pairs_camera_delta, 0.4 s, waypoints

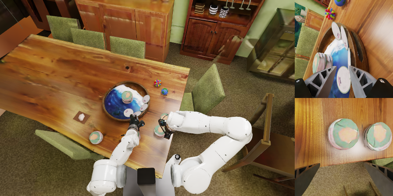R 154 244 1193, -4 39 92, 37 -85 37, 81. L -90 152 1306, 9 -44 89, 34 85 39, 23. Camera 1259, -2 -56 -83

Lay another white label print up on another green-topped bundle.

L: position x=+7 y=+1 z=+25 rotation rx=+0.0 ry=+0.0 rz=+0.1 grip=+1
